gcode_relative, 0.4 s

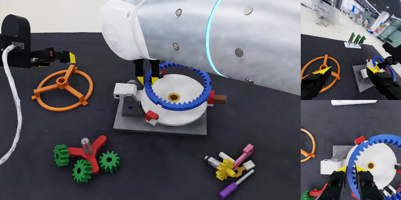R 687 16 130, 0 1 -100, -13 -99 -1, 19. L 708 240 193, 55 -53 -65, -36 -85 39, 85. Camera 128 17 686, 66 0 -75, -4 -100 -3

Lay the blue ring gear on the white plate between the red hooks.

T1 G91 G1 X-2.2 Y8.4 Z-5.3 A-0.2 B-0.3 C-1.0 S0.0
